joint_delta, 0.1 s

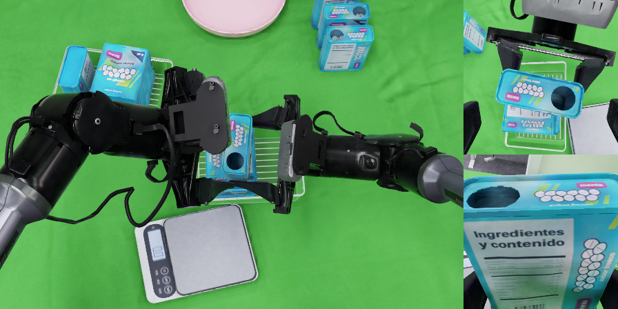R joints 21 106 -50 -72 -52 22, 334 -8 184, 26 91 -33, 95 -18 26, 81. L joints -27 92 -79 -34 55 77, 310 18 278, 20 -63 -75, -97 -3 -24, 99. Camera 12 29 948, 38 -3 -92, -8 -100 0

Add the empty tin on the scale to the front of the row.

R470520516693517414494 L464484590410325393501
